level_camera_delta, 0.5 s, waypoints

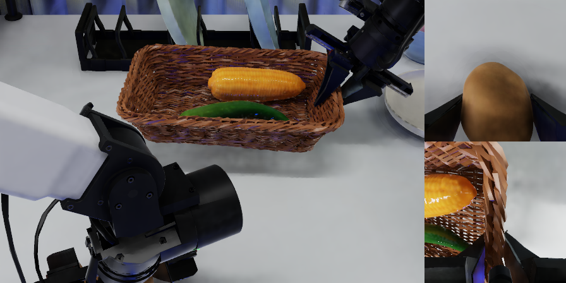R 153 466 682, -51 86 2, 86 51 -7, 13. L -98 514 420, -19 87 46, 92 0 39, 62. Camera 552, 0 62 79, 100 0 0

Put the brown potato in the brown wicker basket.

R500500500500500500487 L503472509500502500460
